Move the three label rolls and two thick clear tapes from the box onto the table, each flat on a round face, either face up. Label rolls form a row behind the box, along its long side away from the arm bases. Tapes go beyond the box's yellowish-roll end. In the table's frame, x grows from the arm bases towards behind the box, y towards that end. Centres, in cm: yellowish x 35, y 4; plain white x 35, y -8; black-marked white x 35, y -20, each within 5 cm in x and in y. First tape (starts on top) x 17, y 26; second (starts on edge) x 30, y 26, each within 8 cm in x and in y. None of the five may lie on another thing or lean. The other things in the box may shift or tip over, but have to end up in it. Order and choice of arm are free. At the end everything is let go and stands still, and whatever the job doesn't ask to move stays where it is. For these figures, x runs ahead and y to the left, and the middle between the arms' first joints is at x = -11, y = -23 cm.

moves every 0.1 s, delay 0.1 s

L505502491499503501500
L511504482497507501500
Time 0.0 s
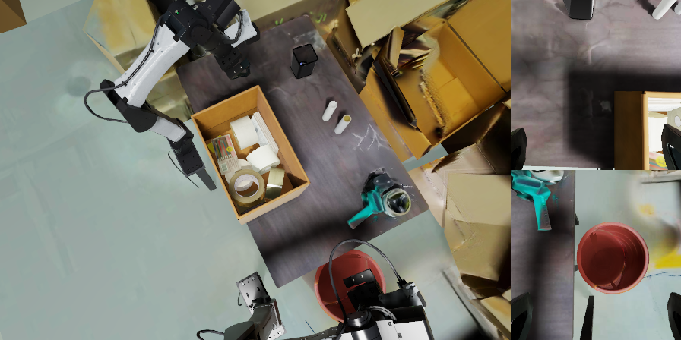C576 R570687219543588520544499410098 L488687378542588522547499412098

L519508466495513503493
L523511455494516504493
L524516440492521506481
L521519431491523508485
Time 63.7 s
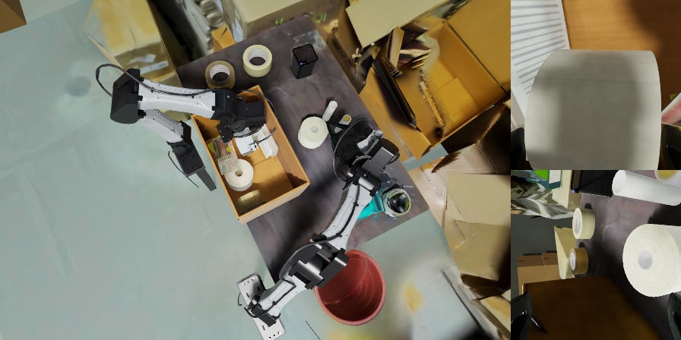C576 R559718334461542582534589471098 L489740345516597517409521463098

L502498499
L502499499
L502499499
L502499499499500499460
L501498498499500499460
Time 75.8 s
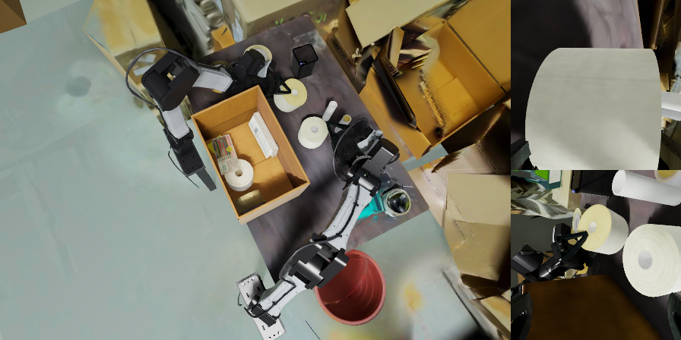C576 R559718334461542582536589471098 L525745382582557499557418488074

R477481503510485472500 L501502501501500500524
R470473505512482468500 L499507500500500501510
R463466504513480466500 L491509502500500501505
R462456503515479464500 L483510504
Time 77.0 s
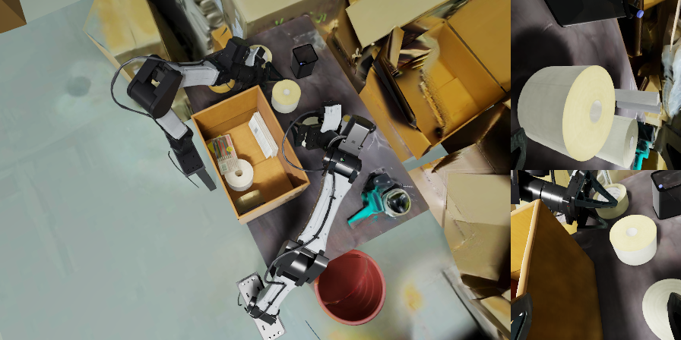C576 R533702338456553573590526535098 L516732388585552502552416482098

R461468481514475467500 L484473486490500509500
R461470480513474467500 L484475487492499508500
R460474478512473467500 L486479489494499506500
R461477476511473468500 L487482491495499505500
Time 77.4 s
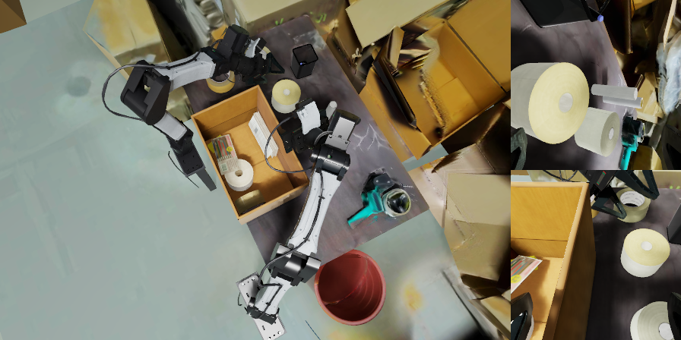C576 R523699335455559567581495559098 L515722387585553500552416483098

R462484473509472469500 L488490492495499505500
R463488470508471470500 L489496493495499506500
R465494468506470471500 L489500493494499506500
R465499466504469472500 L489500494495499506500
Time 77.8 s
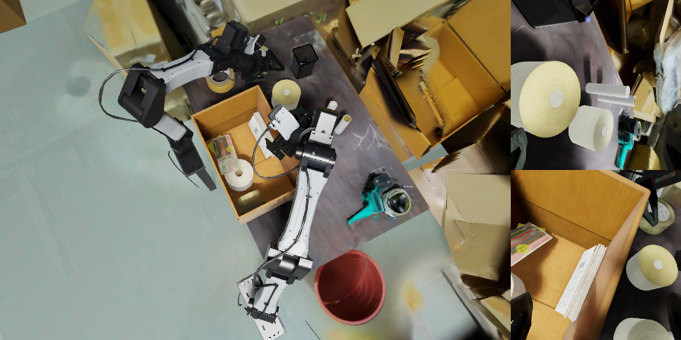C576 R512701331454568557556472578098 L515719387585553500552417483098

R467506463500468473500 L490500494495499505500
R469512460496468474500 L490500494496499505500
R474522457491469477500 L490500494496499505500
R477534455485470479500 L490500494496499505500
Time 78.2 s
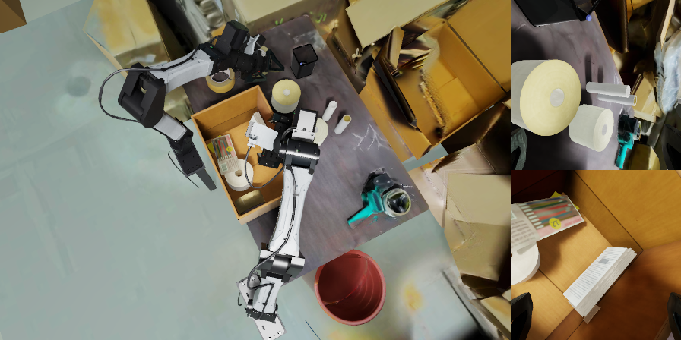C576 R503706323457580542522464591098 L515719387585553500553417483098

R483545455480475482500 L490500494496499505500
R486553457476478485500 L490500494496499505500
R489555463476484489500 L490500494496499505500
R491554467476489492500 L491501495496499504500
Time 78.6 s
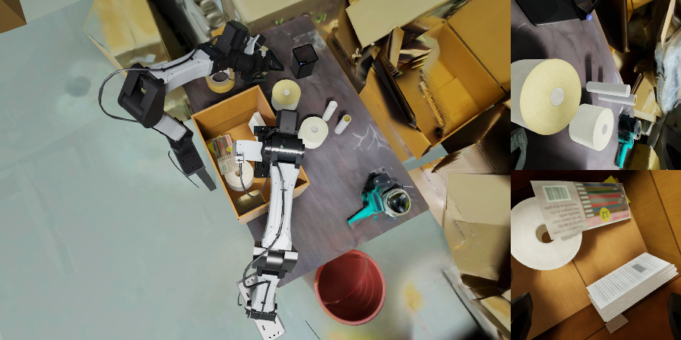C576 R498717315464590522495475597098 L515719387584554500553417483098

R490544473480493496500 L492503496496499504500
R489534479484496498500 L493506497496499504500
R491522481488498499500 L493507497496499504500
R493514483490498500500 L494507497496499504500
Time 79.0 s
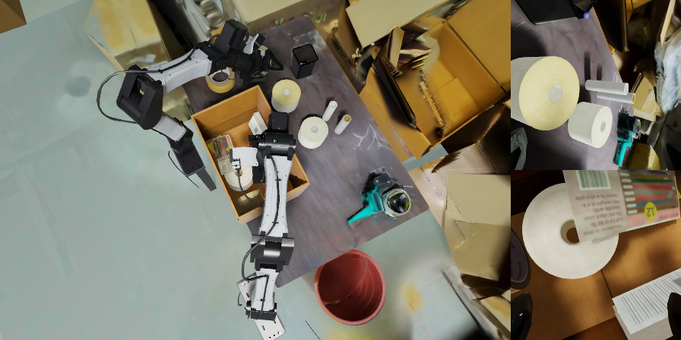C576 R497727312466594510490486599098 L514718386584554500553417483098

R494510485491499500500 L494506498496499504500
R495508486492499500500 L494506498496499504500
R495508486492499500500 L495506498496499503500
R495507486493499500500 L495507498496499503500
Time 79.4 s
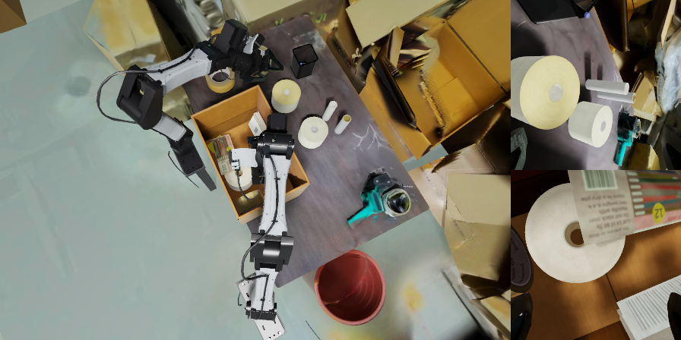C576 R497728312466594509490487599098 L514717386584554500554417484098

R495507486493499500500 L495507497496499504500
R495507486493499500500 L495507497496499504500
R494507486492499500500 L495507497496499503500
R495507486493499500500 L495507498496499503500
R495506487493499500500 L495507498496499503500
R496506487493499500500 L495507498496499503500
R496506488493499500500 L495507497496499503500
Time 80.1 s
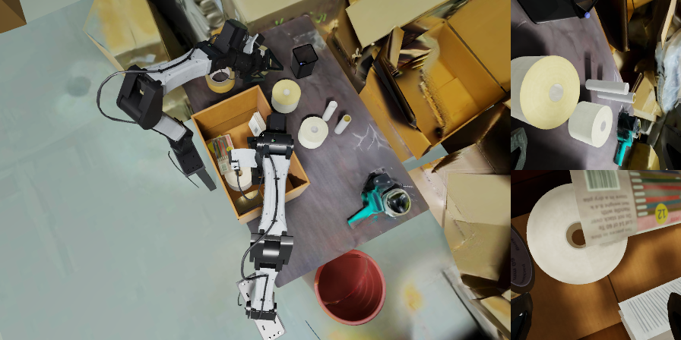C576 R496728311466594508489488599098 L514717386584554500554417484098

R496505488493499501500 L495507497496499503500
R495505488494499501500 L495507497497499503500
R496505488494499501500 L496506497497499503500
R496504489494499500500 L496506497497499503500
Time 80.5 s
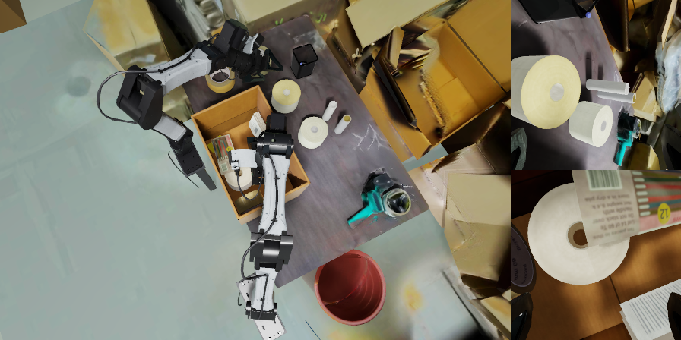C576 R496728311466594507489489599098 L514718386584555500554417484098

R496504489494499500500 L496506497497499503500
R496504489494499501500 L496506497497499503500
R495504489494499501500 L496506498497499503500
R495504489494499501500 L496505498497499503500
R496504489494499501500 L497504499
R496504489494499501500 L498503500
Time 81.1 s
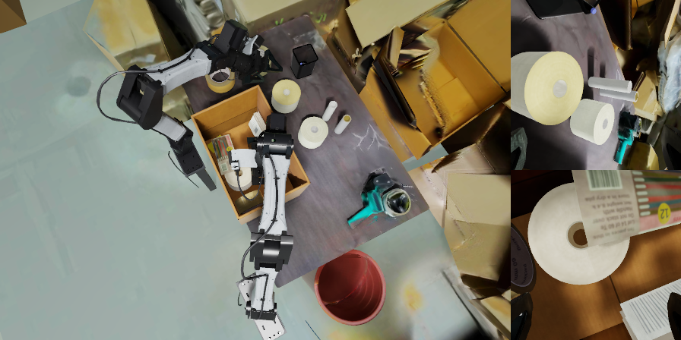C576 R496728311466594507489489599098 L513719385583556498555418486098

R496504489494499501500 L498502501
R495504489494499501500 L499501501
R495504489494500501500
R496503490495500501500
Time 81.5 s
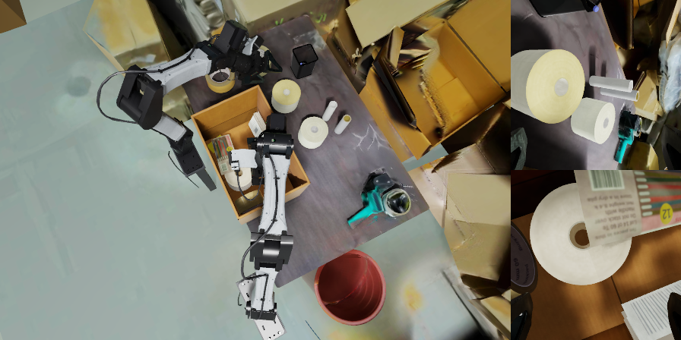C576 R496729310466594506489490599098 L513719385583556498556418486098

R496503491496500500500
R496503491496500500500
R496503492496500500500
R496501493496500500500 L499501501
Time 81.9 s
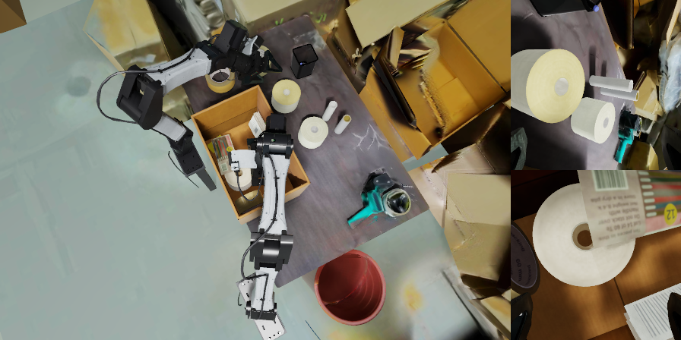C576 R496729310466594505489491599098 L513719385582557498556418486098

R497501493497500500500 L499502501
R497501493497500500500 L499502501
R497501493497500500500 L499502501
R497501493497500500500 L499501501
R497501493497500500500 L499501501
R497501493497500500500 L499502501
R499500494
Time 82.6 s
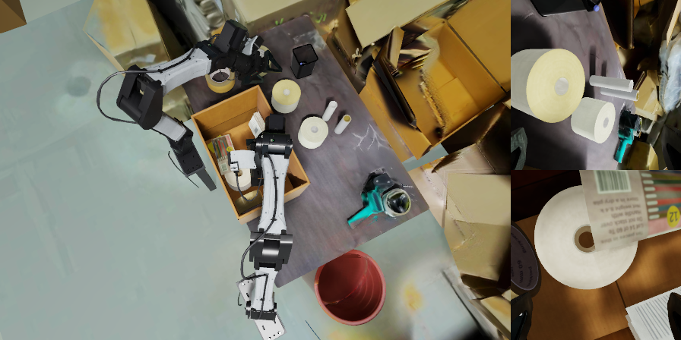C576 R495730309466594504488492599098 L513719385582557498556418487098

R500499496
R500498497
R500498497
R497505498498501500500
R494513499
R491519499496501500500
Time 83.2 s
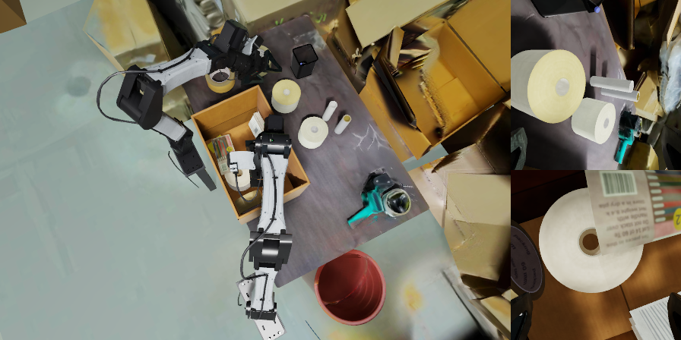C576 R494731308466594501488495599098 L513719385582557499556418487098

R490521502
R492519507500502500500
R493522507
R495518508
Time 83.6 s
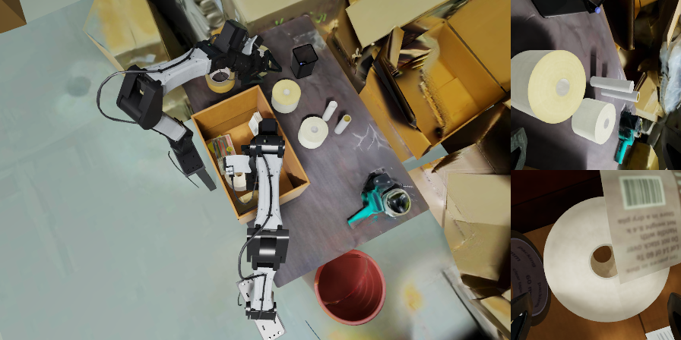C576 R491737306466594496487499599098 L512719386582557499556418487098

R495518508
R496514506502502500500
R496513501500501500500
R497508501
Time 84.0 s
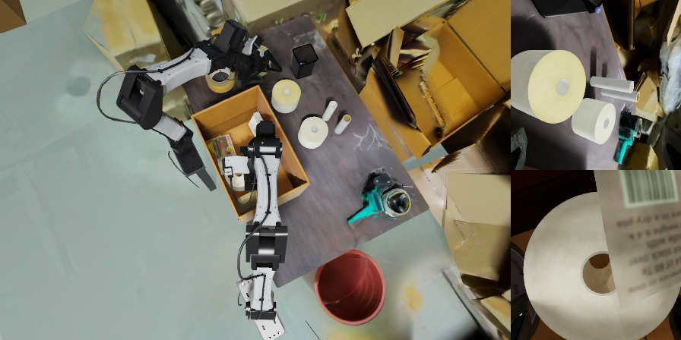C576 R490742307466594497488499599098 L512719386582557499556418487098

R498503501
R498501501
hold
hold
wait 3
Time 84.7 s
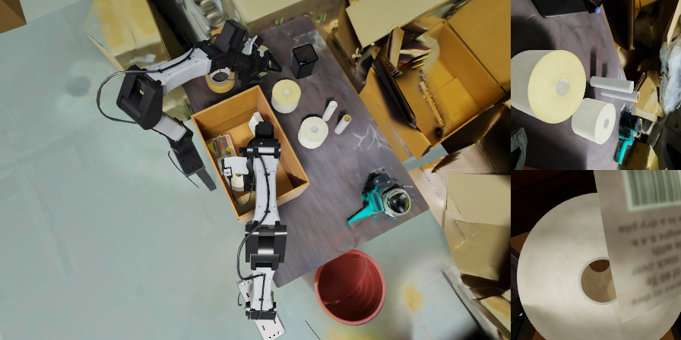C576 R490743307466594497488499599098 L512719386582557499556418487098

hold
hold
hold
hold
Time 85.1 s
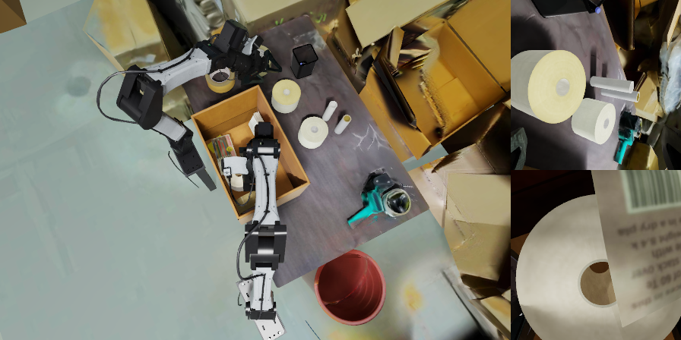C576 R489743307466594497489499599098 L512719386582557499556418487098

R501500501500500500460
R501500501500500500460
R500500499500500500460
R500500499500500500460
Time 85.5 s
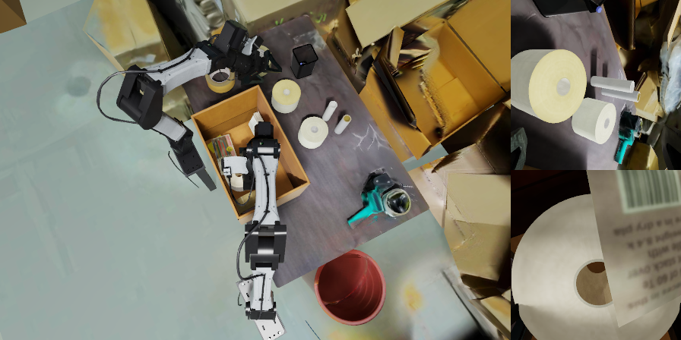C576 R489743307466594498489498599093 L512719385582557499557419487098

R500500499500500500460
R501487498499500501490
R501474496499500502490
R501452498503499504490
R500431501508499505490
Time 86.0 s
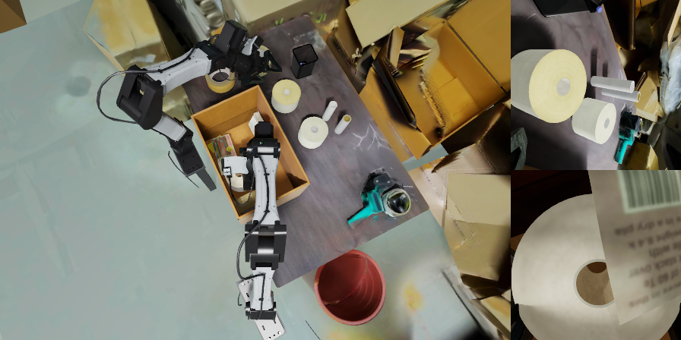C576 R490742306467594496489501599093 L512719385582557499557419487098

R499420506515500507490
R499420506518501507490
R500427503517502508490
R501425504519502508490
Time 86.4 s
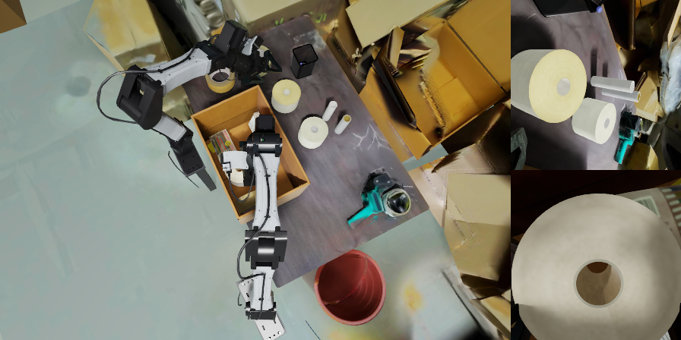C576 R491731309467595501489495599093 L512719385582557499557419487098

R500429505519501508490
R497437505518501507490
R498457500512500505490
R499474496506500504490
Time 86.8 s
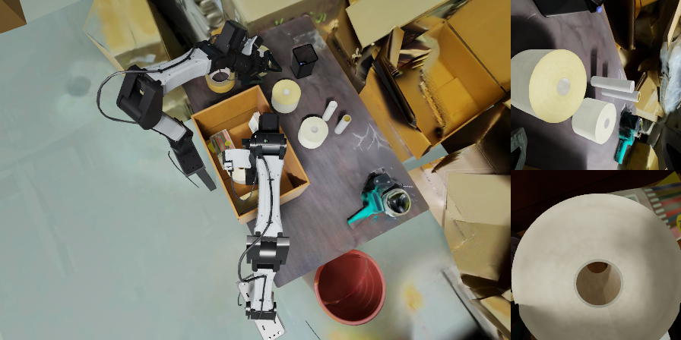C576 R492726309467594506491491599093 L512719385582557499557419487098

R499476496505500504490
R499474497506500504490
R499471499507500504490
R499471500508500504490
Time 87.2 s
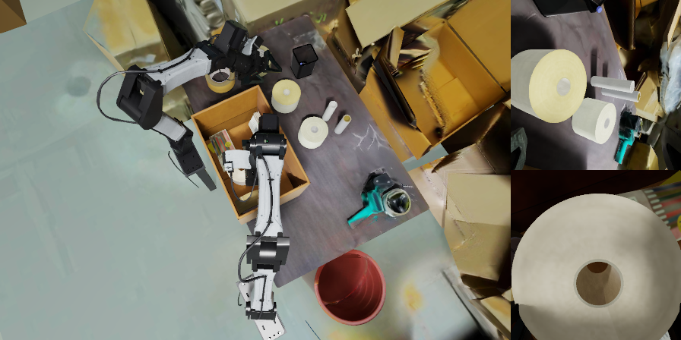C576 R492727308467594504491492599093 L512719385582557499557419487098

R499471500508500504490
R499471500508500504490
R499471500508500504490
R499471500508500504490
R499471500508500504490
R498471500508500504490
R498471500508500504490
R498473500507500504490
R497476500506500504490
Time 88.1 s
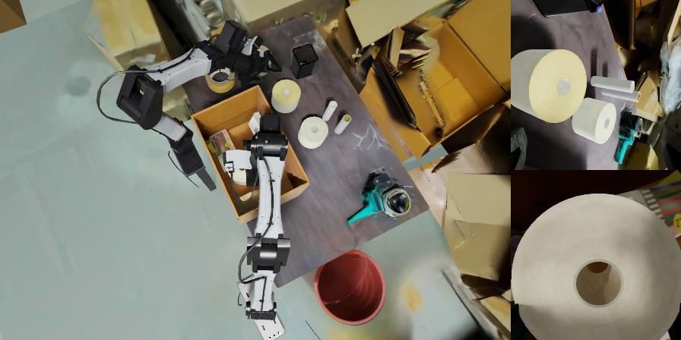C576 R493725308467594506492491599093 L512719385582557499557419487098

R496479501506500504490
R496479501506500504490
R496479501506499504490
R496479501506499503490
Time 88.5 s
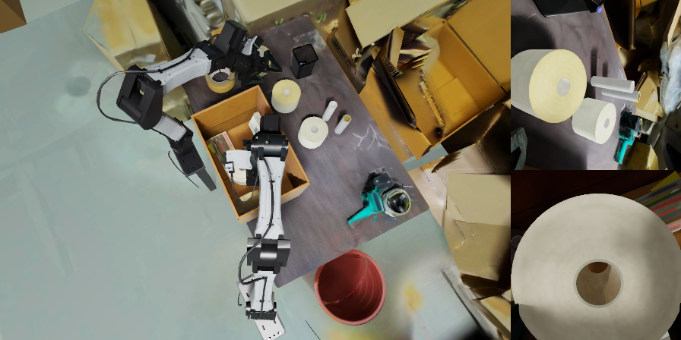C576 R493725308467594506492491599093 L512719385582557499557419487098

R496479501506499503490
R496479501506500503490
R496479501506500503490
R496479501506500503490
R496479501506499503490
R496479501506499503490
R500500500500500500490
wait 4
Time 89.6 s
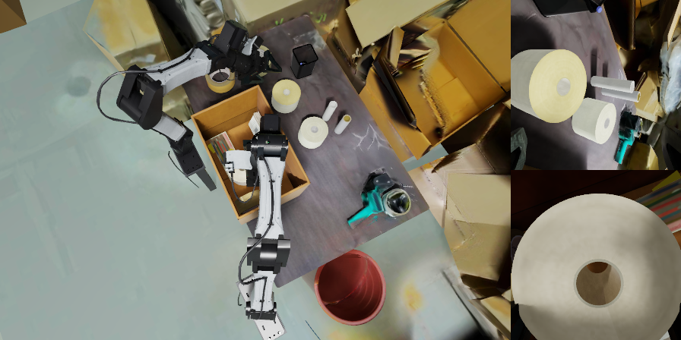C576 R493725308467594505492492599093 L512719385582557499557419487098

hold
R500479508506504503490
R501461515512509506490
R505442520517515508490
R508427522521519511490
R513410520526522513490
R515397519529524514490
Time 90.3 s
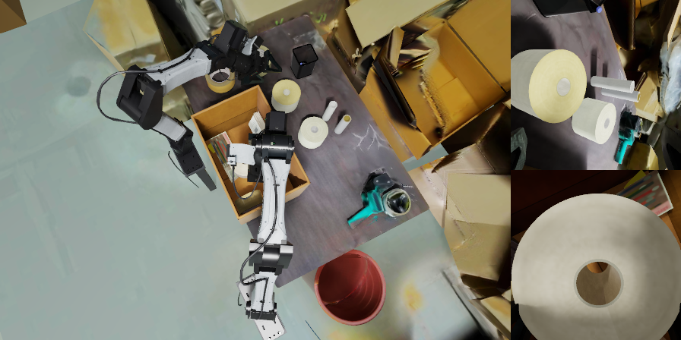C576 R497714312465592520509482598093 L512719385582557499557419487098

R518391515531525515490
R520390515532525515490
R526398511530526515490
R532403511529528514490
